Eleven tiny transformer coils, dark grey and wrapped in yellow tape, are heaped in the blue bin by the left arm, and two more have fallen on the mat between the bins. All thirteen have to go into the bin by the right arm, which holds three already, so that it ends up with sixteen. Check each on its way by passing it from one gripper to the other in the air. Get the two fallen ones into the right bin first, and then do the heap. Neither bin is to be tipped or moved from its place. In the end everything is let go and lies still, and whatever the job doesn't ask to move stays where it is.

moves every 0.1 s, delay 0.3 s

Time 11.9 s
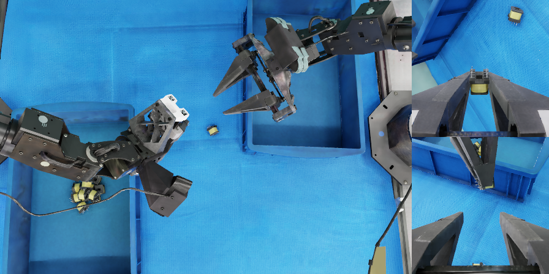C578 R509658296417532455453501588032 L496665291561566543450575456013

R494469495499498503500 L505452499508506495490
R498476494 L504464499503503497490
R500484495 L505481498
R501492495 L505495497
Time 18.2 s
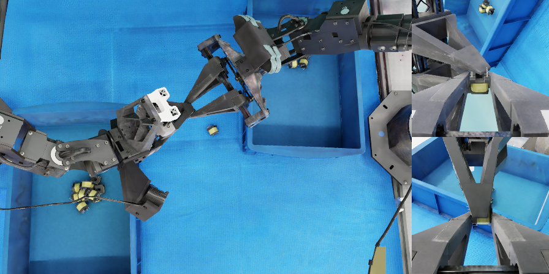C578 R497649290417526450448499585014 L498649291575551543456586474029

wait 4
R512501508502503494490
R525502517503506488490
R523502518504505490490
R525507522505506489490
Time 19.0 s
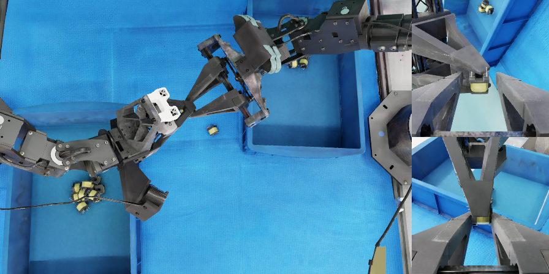C578 R498649290418528450449501586014 L498649291574551543456586474029

R529512523505507486490
R524510519505506488490
R525513521505506487490
R528517522505507485490
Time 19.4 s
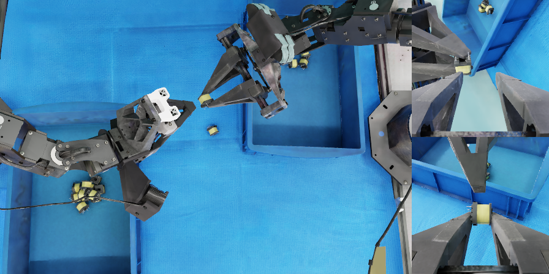C578 R508650298420543459457505590014 L498649291574551543456586474029

R523515520505506488490
R524517521505506487490
R527521522505507485490
R522518520505506488490
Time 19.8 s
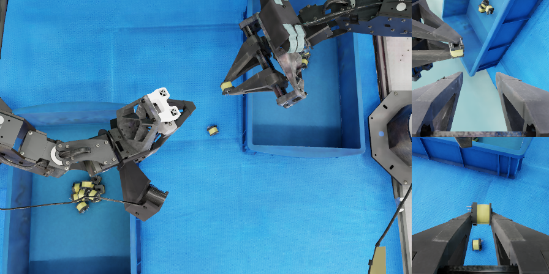C578 R516654304424557467465507593014 L498649291574551543456586474029

R522520520505506487490 L499511498498500505500
R525524521505507485490 L497522495495500509500
R521521518504506488490 L498521497495500509500
R521524519505506487490 L503529500494500512500
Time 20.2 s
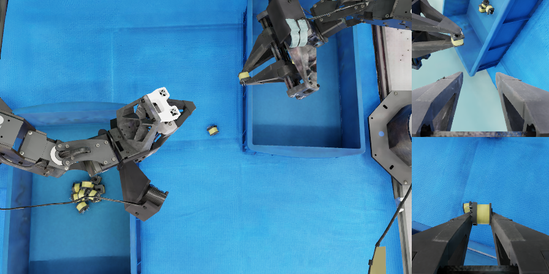C578 R523659309431567474472508596014 L498649291574552543455585474029

R523528520505507485490 L509535504492499515500
R518524517505506488490 L508531505493499512500
R518528516505506487490 L510530505492499512500
R519535517504507484490 L511533505491499514500
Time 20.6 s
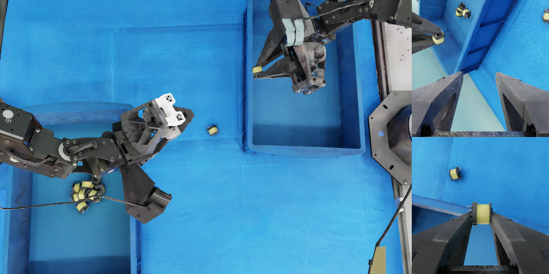C578 R531666315441579483481507598014 L498657289566565538443576470029

R515530513503505487490 L510529504492499512500
R514533512504505486490 L510530506491498512500
R514539511505506484490 L512533505491499514500
R511534508504504487490 L509528505492498512500
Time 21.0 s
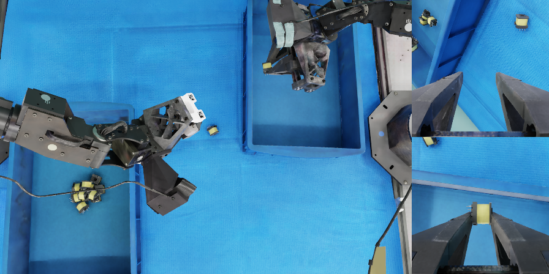C578 R537675320454588492491505599014 L502667291555578531432563463029

R507535504504502489490 L509528505492498512500
R506538504503503490490 L509528504492499512500
R505538503503502490490 L509528506493499512500
R504526502502500493490 L505519505495498508500
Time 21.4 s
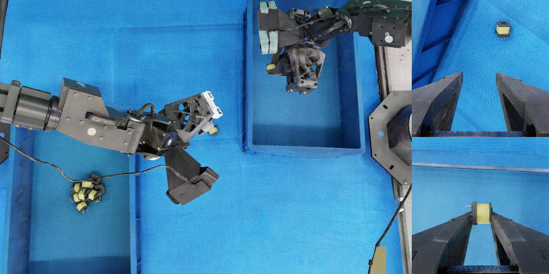C578 R540684323465594497499502600014 L505675292544586525424550459029

R502518501502499497490 L505518504497498505500
R501514500 L506518503498499503500
R500513500 L506519503498500503500
R501512499 L506517505
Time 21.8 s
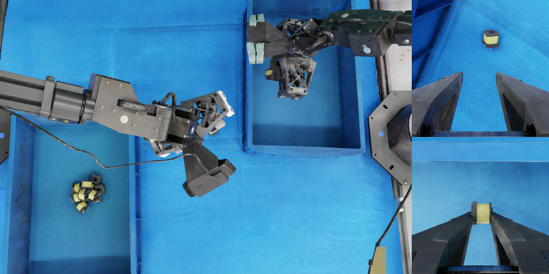C578 R541693324472596500501500600014 L507682293535592520420540456029

R502511499 L505514505
R501510499 L505511504
R501509499 L504511504499500501500
R501509499 L504511504
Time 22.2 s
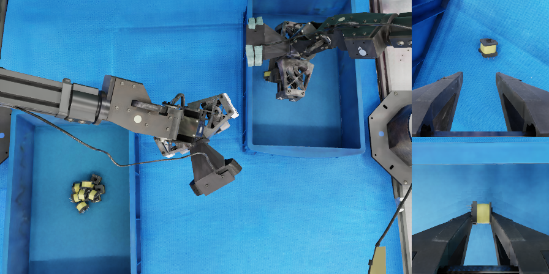C578 R541695324472596501502500600014 L509687294532593519419537455029

R501509499 L505511504498499501500
R502509499 L504509504
R502507499 L502507503
R502506499 L501504503
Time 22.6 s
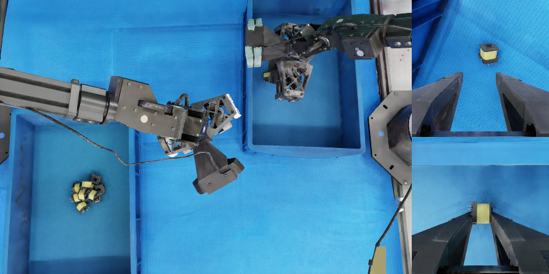C578 R541697324472596501502500600014 L510690294531593518418536455029

R501505499 L501503502
R501505499 L501503502
R501505499 L500503503
R502504500 L500502502
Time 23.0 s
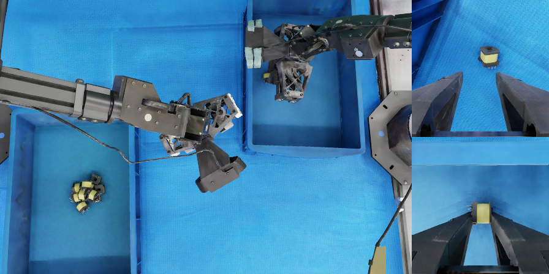C578 R541697324472596501502500600014 L510691294531593517418536455029

R501503500
hold
hold
hold
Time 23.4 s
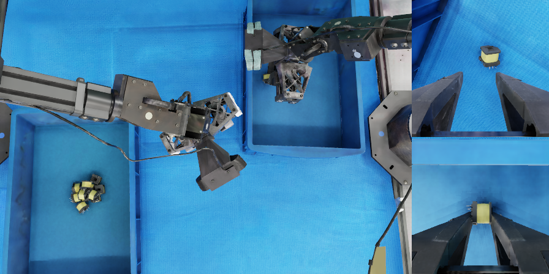C578 R541698324472596501501499600014 L511691295531594517418535454029

hold
R500500500500500500514 L501503500
R500500500500500499509 L502506500
R500500500500500499507 L503508500
L503505500
L501505500
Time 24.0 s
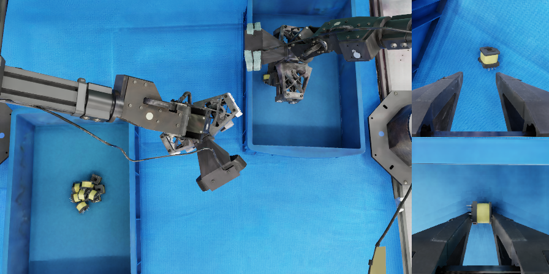C578 R541698324473596501500499600023 L511692295531594517418535454029

L501506501
L501507501
L500506501
R499497500 L499506501
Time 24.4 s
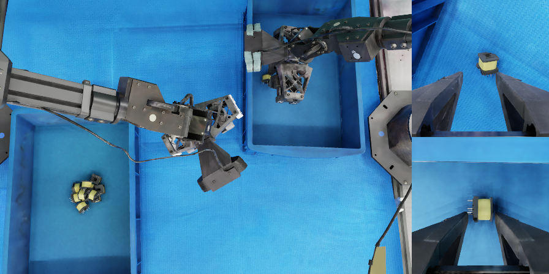C578 R542699324473596501500499600023 L511694295531594517418535455029

R499494500 L499507501
R498492501 L499509500
R497492502 L498508501
R496491502 L497508500
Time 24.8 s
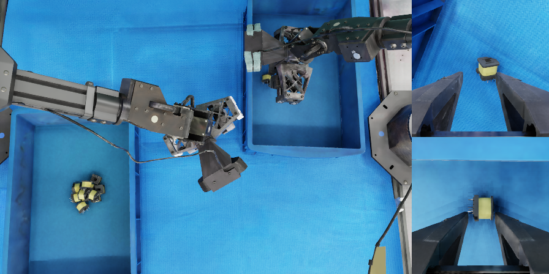C578 R542699323475597500501500600023 L512696295532593517418536455029

R497490502 L497508500
R497488502 L497510501
R496490502 L495509500
R496492502 L495507501
